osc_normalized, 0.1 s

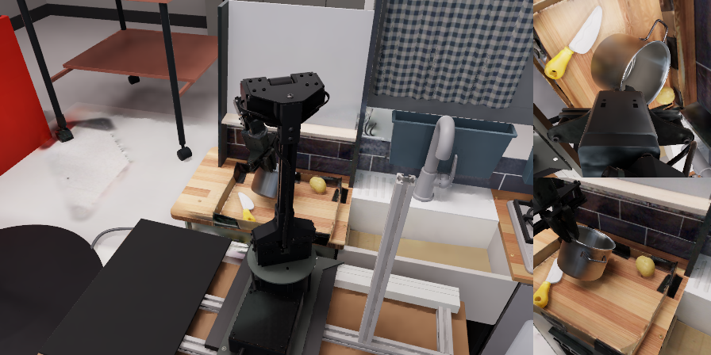R 236 95 109, 18 -17 -97, 94 -27 22, 6. Camera -472 -113 632, 76 23 -60, 29 -96 0

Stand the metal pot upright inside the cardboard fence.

[0.004, 0.008, -0.012, -0.067, -0.012, -0.001, 1.00]
